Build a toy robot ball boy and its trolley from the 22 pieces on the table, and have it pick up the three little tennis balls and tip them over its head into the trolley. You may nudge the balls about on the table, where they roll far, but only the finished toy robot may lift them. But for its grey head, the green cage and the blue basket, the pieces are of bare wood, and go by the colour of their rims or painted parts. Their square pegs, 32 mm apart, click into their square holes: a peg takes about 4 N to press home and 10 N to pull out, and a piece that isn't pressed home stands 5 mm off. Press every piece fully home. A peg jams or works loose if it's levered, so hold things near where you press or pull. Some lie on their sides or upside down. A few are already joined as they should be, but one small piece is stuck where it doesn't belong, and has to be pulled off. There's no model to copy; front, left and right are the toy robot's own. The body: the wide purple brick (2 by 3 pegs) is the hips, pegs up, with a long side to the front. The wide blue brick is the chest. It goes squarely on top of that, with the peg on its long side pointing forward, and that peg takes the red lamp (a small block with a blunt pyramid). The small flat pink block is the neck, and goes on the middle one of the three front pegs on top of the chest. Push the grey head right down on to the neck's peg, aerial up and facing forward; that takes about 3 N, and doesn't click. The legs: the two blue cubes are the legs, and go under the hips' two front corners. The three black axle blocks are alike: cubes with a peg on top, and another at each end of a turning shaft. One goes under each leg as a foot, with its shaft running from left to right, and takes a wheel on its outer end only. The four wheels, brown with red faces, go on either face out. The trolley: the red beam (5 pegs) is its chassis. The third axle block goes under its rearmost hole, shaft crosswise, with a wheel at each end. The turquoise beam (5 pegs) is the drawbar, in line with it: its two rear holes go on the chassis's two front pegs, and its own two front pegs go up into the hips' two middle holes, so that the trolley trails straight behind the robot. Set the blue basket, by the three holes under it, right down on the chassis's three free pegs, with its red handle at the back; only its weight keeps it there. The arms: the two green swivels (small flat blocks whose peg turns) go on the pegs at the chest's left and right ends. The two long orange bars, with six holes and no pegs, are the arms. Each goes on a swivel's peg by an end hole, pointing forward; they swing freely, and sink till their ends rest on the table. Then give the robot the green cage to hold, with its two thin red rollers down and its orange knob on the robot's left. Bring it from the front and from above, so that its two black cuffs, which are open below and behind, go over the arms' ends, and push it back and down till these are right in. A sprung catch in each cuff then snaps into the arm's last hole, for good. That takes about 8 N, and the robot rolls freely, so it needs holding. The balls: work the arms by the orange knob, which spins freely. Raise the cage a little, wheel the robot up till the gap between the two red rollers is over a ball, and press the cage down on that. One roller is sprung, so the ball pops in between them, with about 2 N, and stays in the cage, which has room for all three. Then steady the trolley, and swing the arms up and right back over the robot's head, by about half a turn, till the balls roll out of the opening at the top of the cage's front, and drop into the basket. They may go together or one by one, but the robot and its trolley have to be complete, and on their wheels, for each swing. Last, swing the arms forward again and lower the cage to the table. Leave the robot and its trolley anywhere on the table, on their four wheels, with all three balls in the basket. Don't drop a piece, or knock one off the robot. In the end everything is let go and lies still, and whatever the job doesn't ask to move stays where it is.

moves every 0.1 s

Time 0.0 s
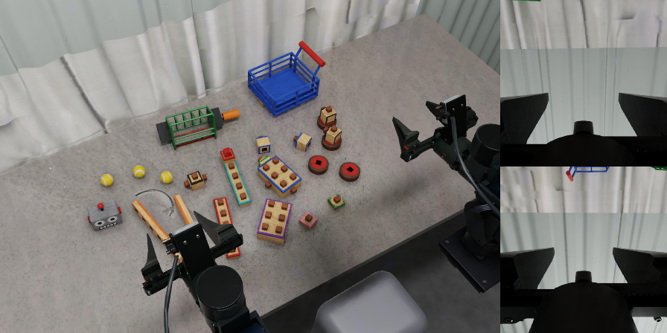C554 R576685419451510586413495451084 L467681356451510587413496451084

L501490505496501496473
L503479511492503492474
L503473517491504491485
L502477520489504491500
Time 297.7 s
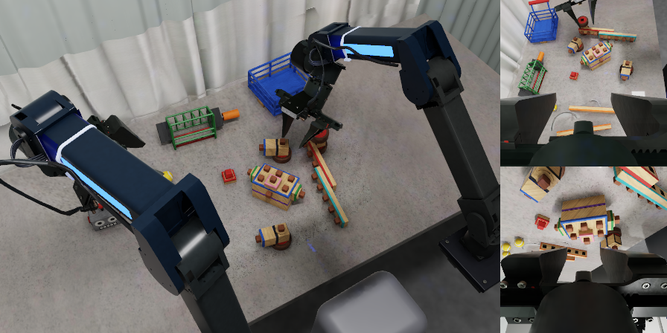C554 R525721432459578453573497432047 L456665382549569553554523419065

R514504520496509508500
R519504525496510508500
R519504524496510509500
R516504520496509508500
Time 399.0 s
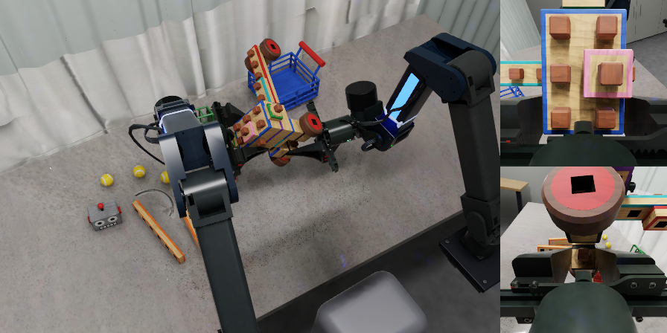C554 R515707422404515476474487596031 L504697421588532534528522407063

R496497500
R496498501
R497499501
R499499501
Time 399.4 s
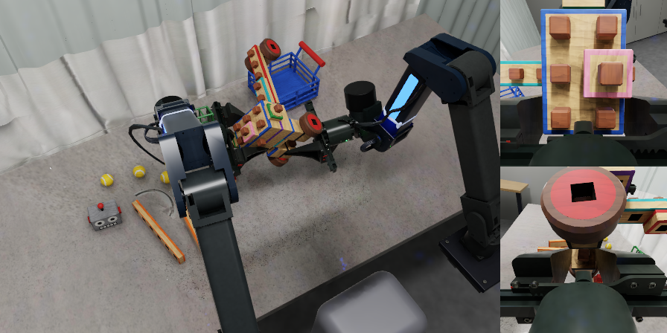C554 R514706421404514476474488596031 L504697421588532534528522407063

R501498501
hold
hold
R500502502
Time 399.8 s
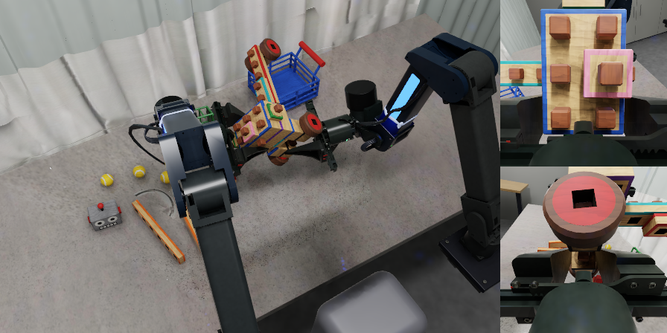C554 R515705421404514476474487596031 L504697421588532534528522407063

R500501502
hold
hold
hold
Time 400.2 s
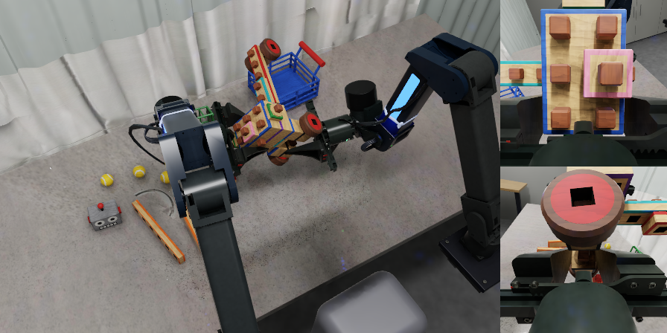C554 R515705421404515477475488596031 L504697421588532534528522407063

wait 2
R499499500501500500490
R499498500
R498498499
R498498499
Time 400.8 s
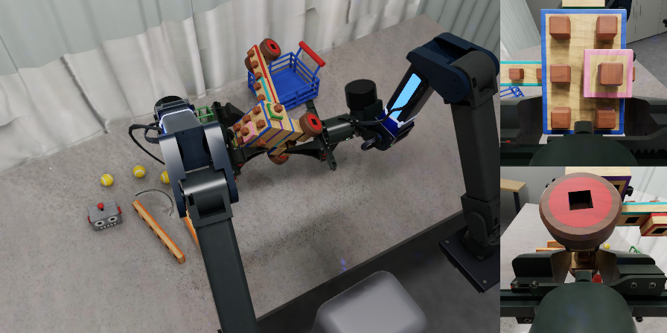C554 R514705422404515477475487596031 L504697421588532534528522407063

R497498498
R497499498
R497498498
R497498498
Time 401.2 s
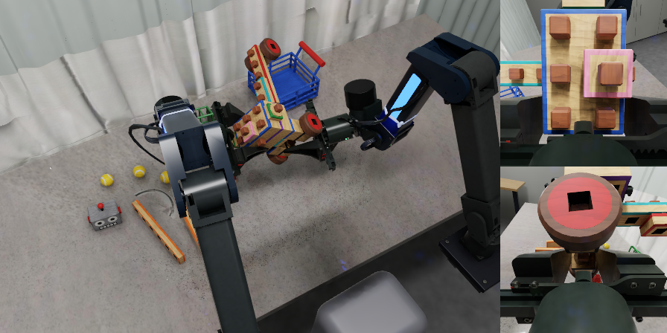C554 R514705422404515478476487596031 L504697421588532534528522407063

R498498498
R498498498
R498498498
R499498498
R499498499
R499498499
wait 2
R499498500 L500502500
R498498499
R497498499500499502490 L500502500
R496497498500499504490 L501503500499500502490
R496495495500499503490 L502504500
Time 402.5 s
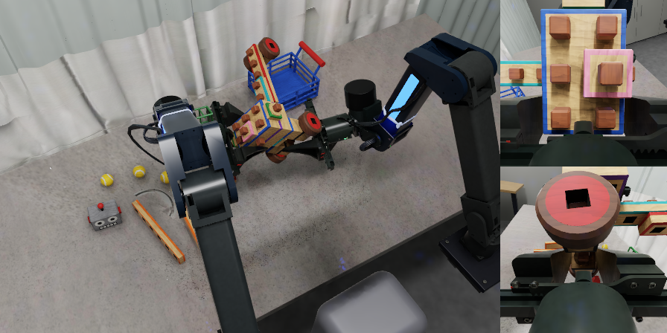C554 R514704422403514479477488597031 L504697422588532535529522407063

R496493493500500500490 L503504499
R496493493 L503504499
R495491493503496501490 L504505499
R494490492506494501490 L505507499498501502490
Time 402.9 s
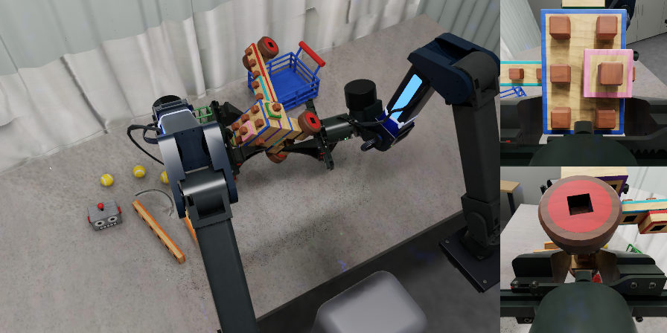C554 R513704422403517481479490597031 L503697422588532536529523407063

R494491493506492503490 L506506498498501502490
R494492493506491505490 L506506498498501502490
R495492491504493506490 L507507498498502502490
R497492490501496505490 L508507498497502501490
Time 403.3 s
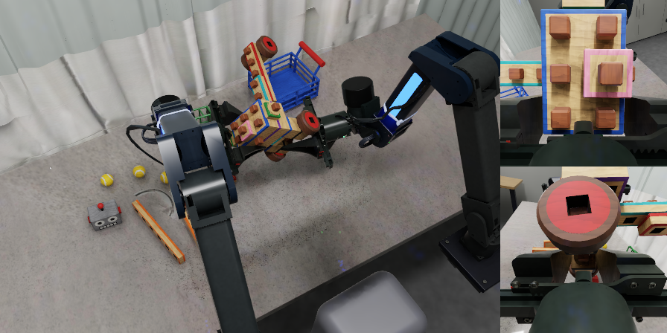C554 R513704423404516479477487596031 L503696422588532536529523407063

R497492490501496504490 L508507498497502501490
R496492491502495503490 L507508498498502502490
R496492491502495503490 L507508498
R496492491502495503490 L507507498
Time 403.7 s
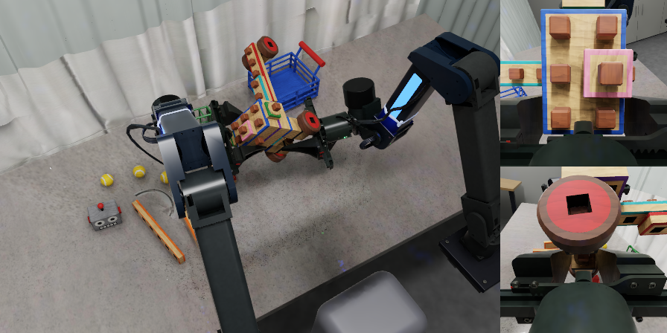C554 R513704423403516480478488597031 L503696422588532535529523407063

R496492491502495504490 L507507498
R496492491502495504490 L507507498
R496492491503495504490 L507507498
R496492491503495504490 L507507498
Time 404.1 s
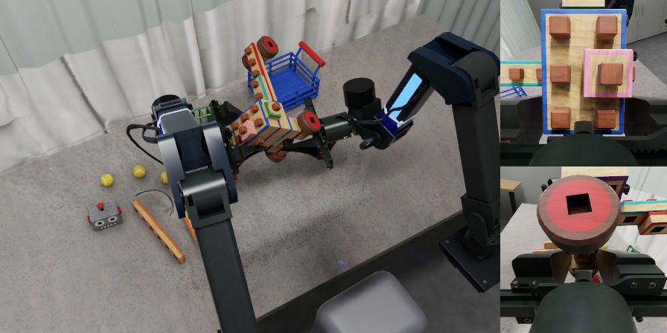C554 R513704422403516480478488597031 L503696422588532535529523407063

R496492491503495504490 L507507498
R497495494502496503490 L505506499498501501490
R498498496501498501490 L502504499
R500500498500499500490 L501502499499500501490
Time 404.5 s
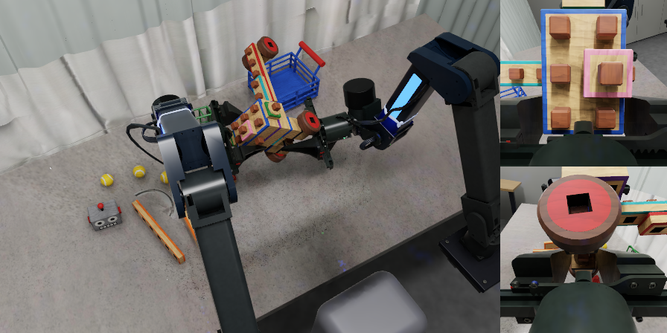C554 R513704422403516480478488597031 L503696422588532535529522407063

R501502500499500500490 L499501499
R501502501 L499501500500500500490
R501502501
R502503500
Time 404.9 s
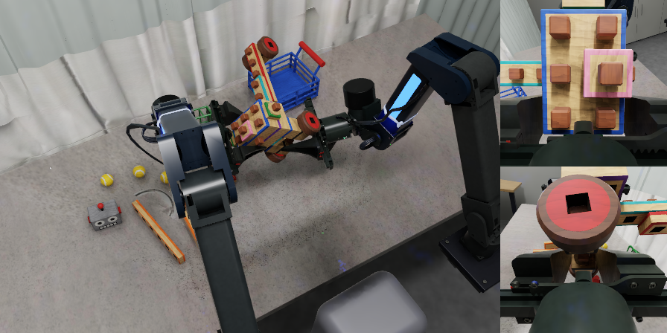C554 R513704422403516480478489597031 L503697422588532535529523407063

R504504499501499500490 L501502500
R506505497502497501490 L503502499
R507506497503496501490 L504503499499500501490
R505505497502497501490 L502501500
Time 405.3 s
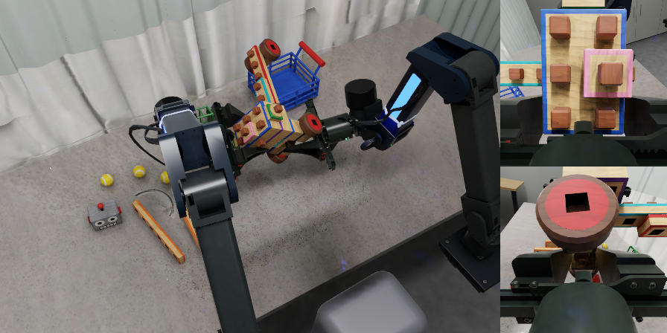C554 R514705422404515478476486596031 L504698421588532534528522407063

R503503497
R502503497 L498500501
R502503497 L498500501
R502503497 L498499501
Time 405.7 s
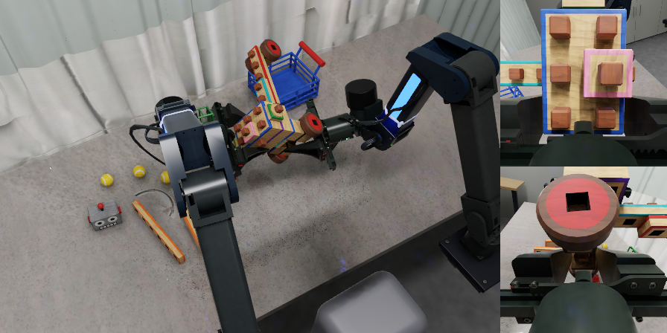C554 R514705422404515478476485596031 L504698421588532534528522407063

R502503497 L498499501
R501502498 L498500501
R501502500
hold
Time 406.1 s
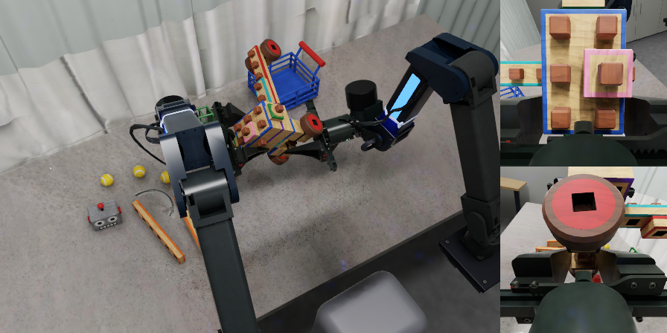C554 R515705421404515477475485596031 L504698421588533534528522407063

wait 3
R500500500
R499499498
R499498499
R497496499
R497496499
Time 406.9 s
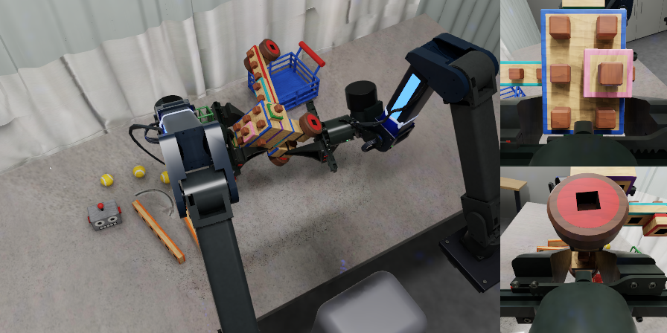C554 R515705421404515477475486596031 L504698421588533535529522407063

R497496499
R497496500
R497496500
R497496500
R497496500
R498497500
R498497500
R498497500
R498497500
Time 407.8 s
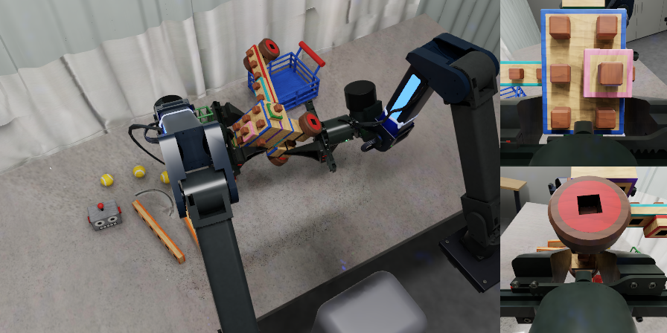C554 R514705421404515477475486596031 L504697422588533535529522407063

R498497500
R499497501
R499498501
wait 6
R500500500500500500490
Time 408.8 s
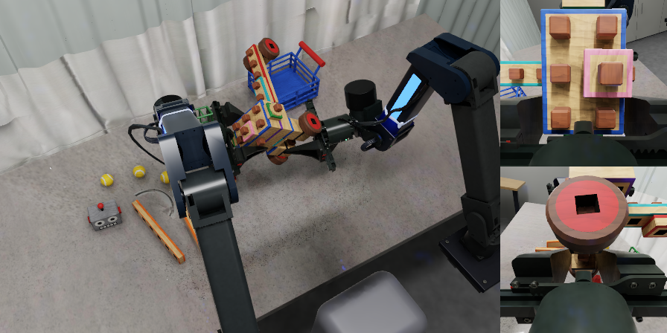C554 R514704421404515478475485596031 L504697422588533535529522407063

R501502500
R503506499
R504507499
R503506501
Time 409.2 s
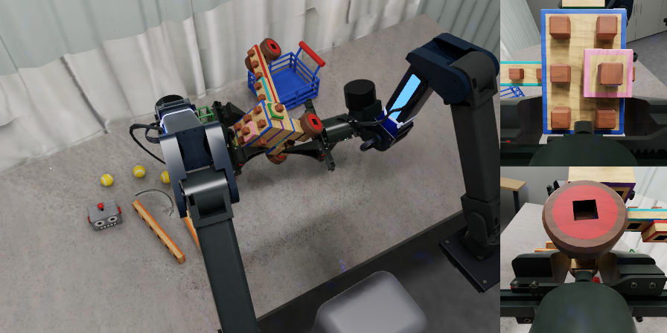C554 R514704421404514477475485596031 L504697422588533535528522407063

R503506503499499499490 L498500500
R503506503
R503506503
R503506502
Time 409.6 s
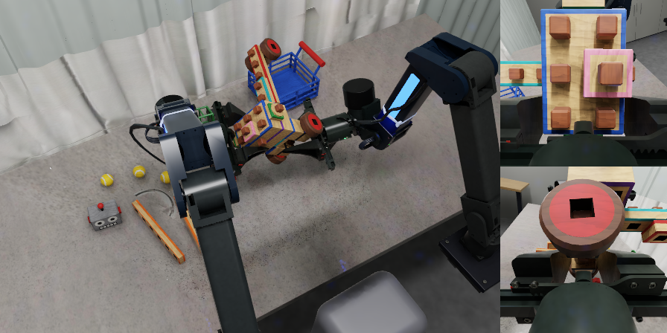C554 R513704421404514475473485595031 L504697421588533534528522407063

R503506502
R503506502
R503506502
R503505502
R502504502
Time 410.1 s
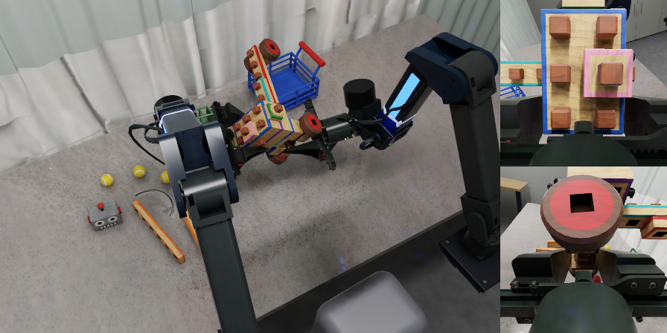C554 R514705422404514476474485595031 L504697421588533535529522407063

R501503501
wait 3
R499500498
R498500497
R498498496
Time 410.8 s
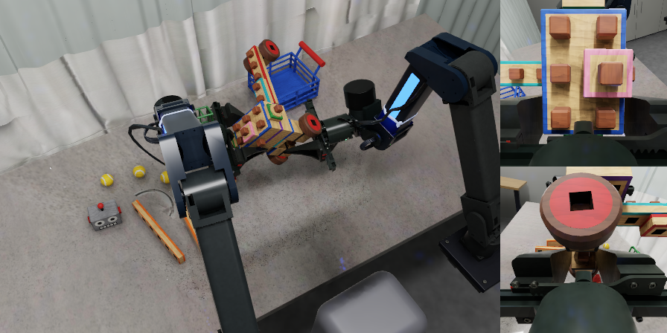C554 R514705422404515477475486596031 L504698421588534535529522407063

R497497497
R497496498
R497496498
R497497498
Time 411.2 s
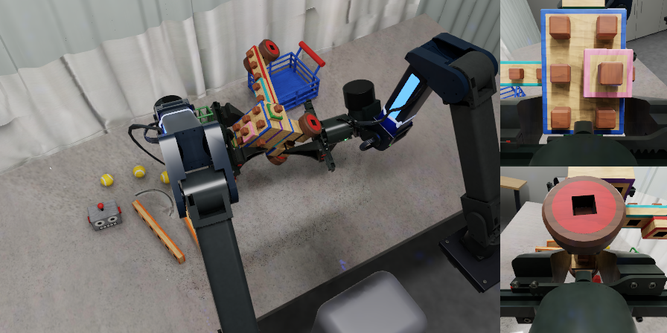C554 R514705421404515477475485596031 L504698421588534535529522407063

R497497498
R497497498
R498497498
R498497499
R498497498
R498498499
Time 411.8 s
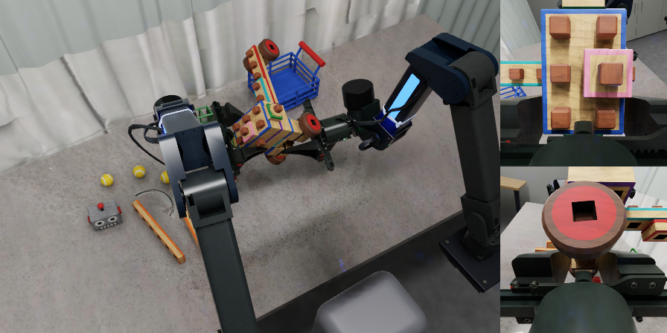C554 R513704421404515477475485596031 L504698421588534535529522407063

hold
hold
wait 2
R498497497500498503490 L503501499
R496493494501496505490 L505504499499501500490
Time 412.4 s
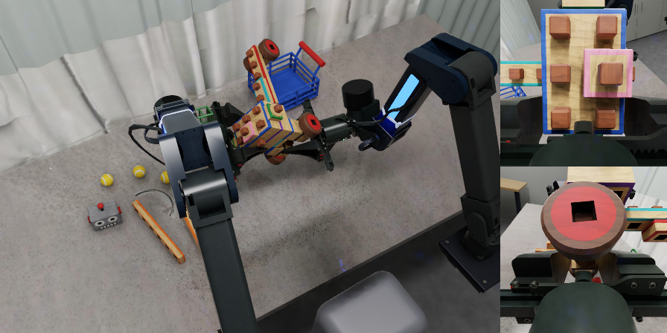C554 R513704421404514476474486596031 L504698422588533535529522407063

R494488492503495506490 L507506498499502501490
R494483492505496505490 L508508498498502502490
R494482491505496505490 L508510497498502503490
R495485492505496504490 L507511497498502503490
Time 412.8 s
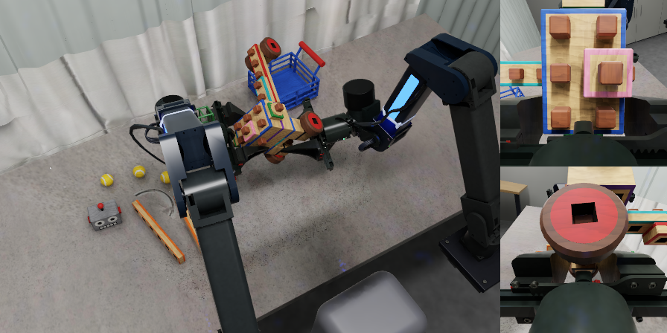C554 R513703421404513477475486596031 L504697422588532535529522407063

R494484491506494505490 L507513497497502504490
R493481490508493506490 L508514497497502504490
R492479489509492506490 L509516497497503505490
R491478488510491507490 L509518497497503506490
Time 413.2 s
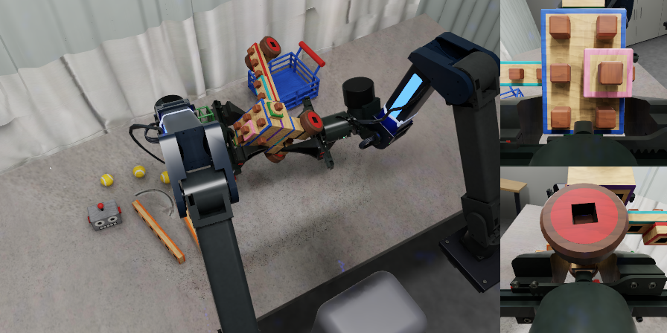C554 R513702421404515477475485596031 L504696422589530535529523407063

R491478487509490508490 L510519496496503506490
R491480486509489509490 L510520495496503506490
R492480486510488510490 L511521495495503506490
R492480485508489510490 L511521495495503507490
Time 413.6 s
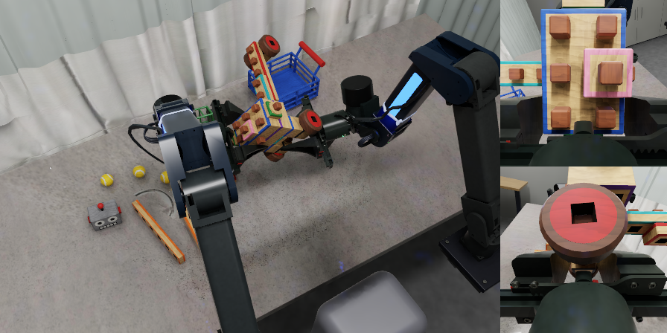C554 R512702421404515476474484595031 L504696422589530535529523407063

R493480484507491510490 L512520495495503506490
R493479484507491509490 L512520495495503506490
R493479485508491509490 L512520495495503506490
R493479485508490509490 L512520495495503506490
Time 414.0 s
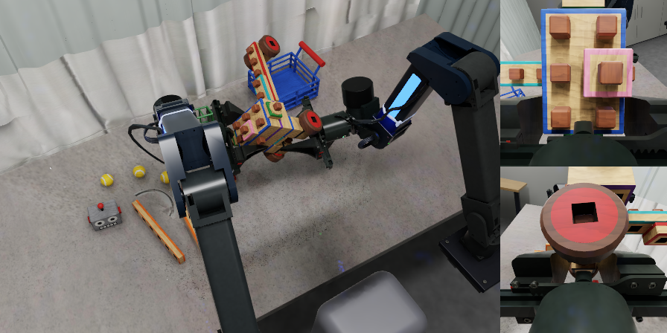C554 R512702421404514477475484595031 L504696422589530535529523407063

R493479485508490509490 L512520495495503506490
R493479485508490509490 L512520495495503506490
R493479485508490509490 L512520495495503506490
R493479485507490509490 L512520495495503506490
R493479485507490509490 L512520495495503506490
R494483487506492507490 L510516495496502505490
R496487490505494506490 L507513496497502504490
R497491493504496504490 L505509498498501503490
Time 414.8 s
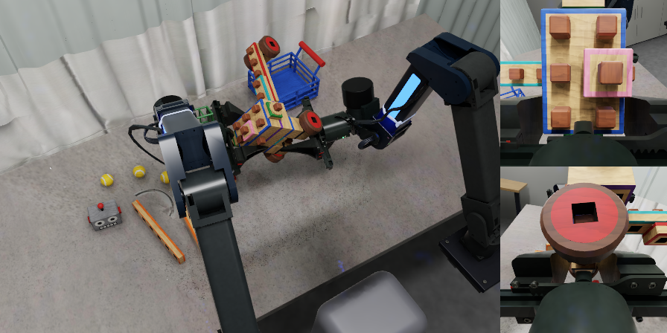C554 R512702421404514476474485595031 L504696422589530535529523407063

R498494497502497503490 L502506499
R499499499501499501490 L500503500499500501490
R501502502500501499490 L498500500500500500490
R501502501500500499515
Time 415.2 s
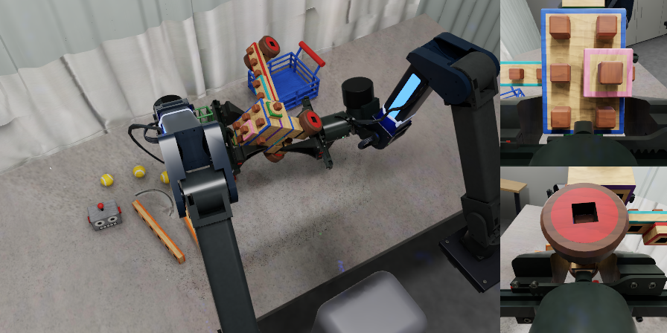C554 R512702421404514476474485596032 L504696422589530535529523407063

R500502501500500500515
R500501500500500500513
hold
R500502500
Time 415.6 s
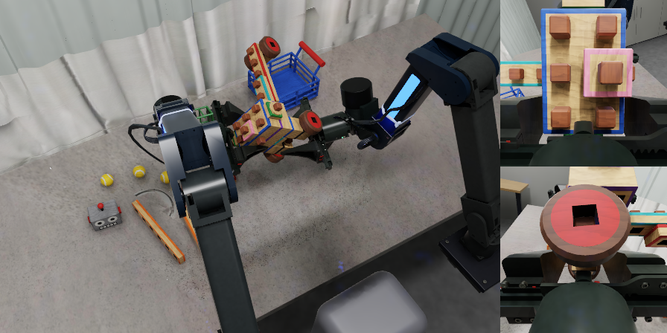C554 R512702420404514476474485595045 L504697422589530535529523407063

R501502500
hold
R513499504
R526497508501500500500
R534493511502500500500
